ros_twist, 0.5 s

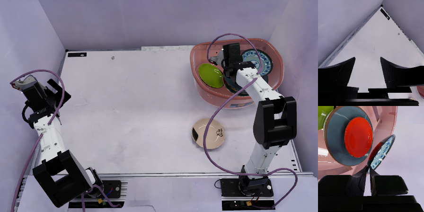R 457 -357 177, 59 -50 -63, 45 -44 78, 7. L 328 467 184, 76 34 -55, 57 -75 32, 82. Camera -171 20 961, 51 2 -86, 0 -100 -3

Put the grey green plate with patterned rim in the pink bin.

right_twist: {linear: {x: 0.029, y: -0.013, z: -0.092}, angular: {x: 0.00, y: 0.12, z: 0.02}}
right_gripper: {position: 0.040}
left_twist: {linear: {x: 0.000, y: 0.000, z: 0.000}, angular: {x: 0.00, y: 0.00, z: 0.00}}
left_gripper: {position: 0.083}
